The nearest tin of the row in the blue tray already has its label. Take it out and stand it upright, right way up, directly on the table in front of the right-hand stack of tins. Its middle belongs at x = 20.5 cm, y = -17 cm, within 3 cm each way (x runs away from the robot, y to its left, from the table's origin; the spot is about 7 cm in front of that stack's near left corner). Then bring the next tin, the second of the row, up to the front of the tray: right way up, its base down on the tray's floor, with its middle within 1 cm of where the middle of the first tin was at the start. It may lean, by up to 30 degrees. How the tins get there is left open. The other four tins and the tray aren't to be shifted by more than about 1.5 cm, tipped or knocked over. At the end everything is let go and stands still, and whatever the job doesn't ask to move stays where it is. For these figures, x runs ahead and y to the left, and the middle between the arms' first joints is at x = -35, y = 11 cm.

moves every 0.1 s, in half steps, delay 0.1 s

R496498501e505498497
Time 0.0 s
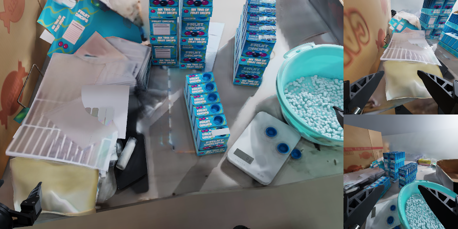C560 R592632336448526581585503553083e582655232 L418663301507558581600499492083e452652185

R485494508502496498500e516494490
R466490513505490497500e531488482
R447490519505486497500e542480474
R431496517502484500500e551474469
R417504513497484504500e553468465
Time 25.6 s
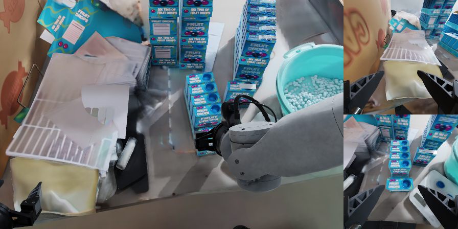C560 R529667334491582557599500517081e586555293 L418663301507558581600499492083e452652185

R500472488
R499482494
R498492500
hold
hold
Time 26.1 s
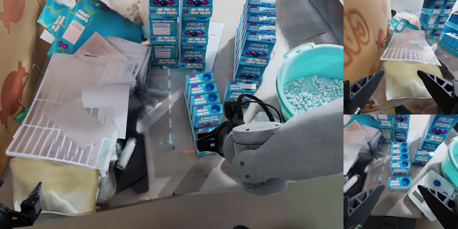C560 R529663331491582557599500517081e588552290 L418663301507558581600499492083e452652185

hold
hold
hold
hold
hold
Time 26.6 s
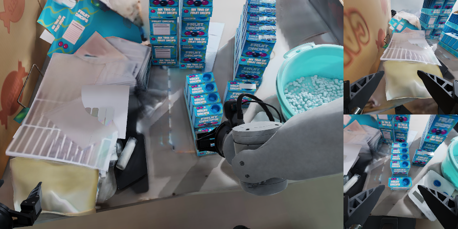C560 R529662331491582557599500517081e588552290 L418663301507558581600499492083e452652185

hold
hold
hold
hold
hold
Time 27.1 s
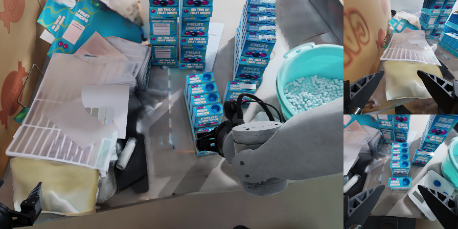C560 R529662331490582557599500517081e588552290 L418663301507558581600499492083e452652185

done
